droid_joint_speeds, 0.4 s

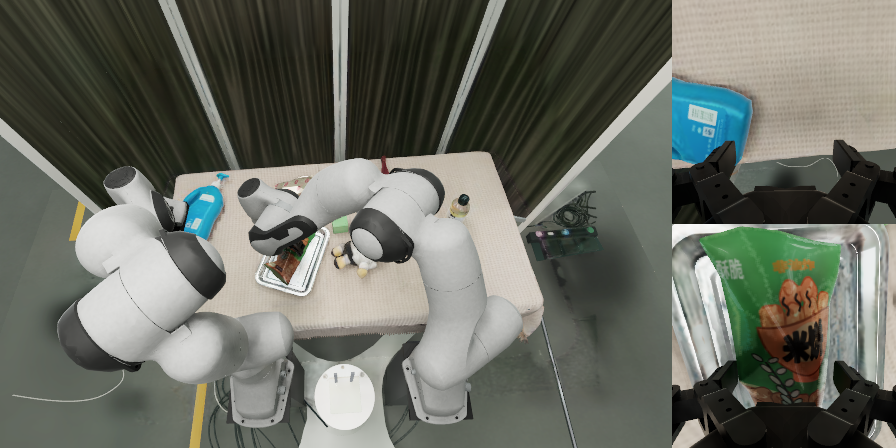R joints 32 36 20 -109 -19 128 44, 365 187 32, -11 -21 -97, -41 -88 23, 85. L joints 12 -12 26 -152 9 141 77, 334 504 171, 0 2 -100, -100 3 0, 85. Camera -160 25 1168, 48 0 -88, -2 -100 -1

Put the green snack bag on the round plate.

[0.01, 0.01, 0.00, 0.02, -0.01, -0.02, 0.01, 0.00, 0.00, 0.00, 0.00, 0.00, 0.00, 0.00, 0.00, 0.00]
